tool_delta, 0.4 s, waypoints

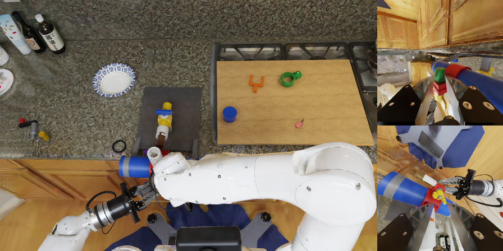R -155 869 286, -31 91 28, -82 -10 -56, 29. L -176 982 297, 90 0 43, -43 1 90, 24. Camera 1031, -6 87 49, 100 7 0

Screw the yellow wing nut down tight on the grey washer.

R499500498500499500501 L500501500500500500513
